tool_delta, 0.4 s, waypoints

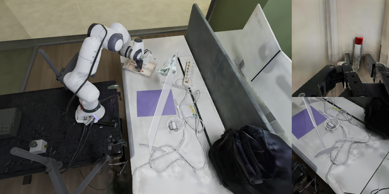R -60 1166 1039, 0 100 -1, -44 -1 -90, 31. Camera 1185, 0 85 53, 100 0 0

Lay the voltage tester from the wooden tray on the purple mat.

R500501500501499503469
